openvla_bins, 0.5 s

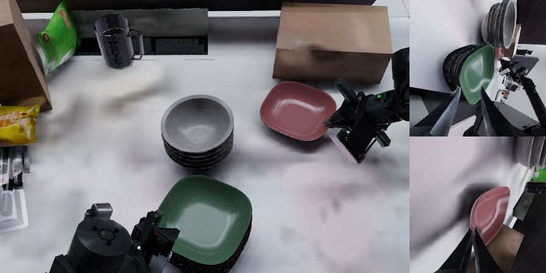R 254 -29 861, -58 19 79, -65 -69 -32, 5. L -52 163 639, 51 -13 85, 37 -86 -35, 39. Camera 708, -2 -60 -80

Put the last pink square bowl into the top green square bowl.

128 113 108 127 128 128 0 122 118 103 128 128 128 117
